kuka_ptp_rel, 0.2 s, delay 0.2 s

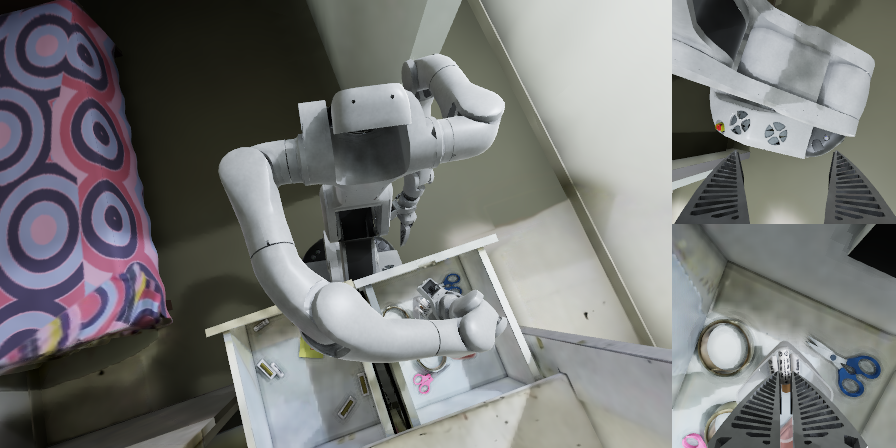R joints 18 13 -116 -75 0 39 60, 92 174 60, 0 0 -100, -56 83 0, 13. L joints 155 -4 -4 -111 72 -6 -22, -214 184 -268, 37 -15 -92, -90 -31 -31, 119. Base. Camera 20 -102 1055, -23 3 -97, 14 99 0

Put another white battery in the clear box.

R: PTP_REL {A1 3.08, A2 -1.20, A3 2.34, A4 -0.84, A5 3.05, A6 0.93, A7 2.38}
R: GRIP(28.2)
